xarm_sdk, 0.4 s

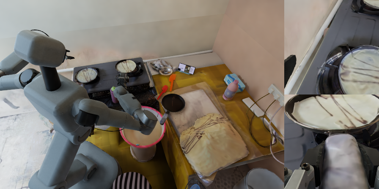R 584 44 155, 80 48 -36, 52 -85 0, 38. L 422 454 310, 77 -29 -58, -37 -93 -3, 100. Camera -249 -698 1196, 54 36 -76, 55 -83 -1
right.set_servo_cartesian([583.9, 43.9, 155.2, 180.0, -69.0, 31.3])
right.set_gripper_position(326)
left.set_servo_cartesian([421.6, 454.3, 310.1, -177.4, -54.8, -23.7])
left.set_gripper_position(850)

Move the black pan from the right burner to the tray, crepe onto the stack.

right.set_servo_cartesian([584.7, 44.3, 160.2, 180.1, -69.6, 31.1])
right.set_gripper_position(173)
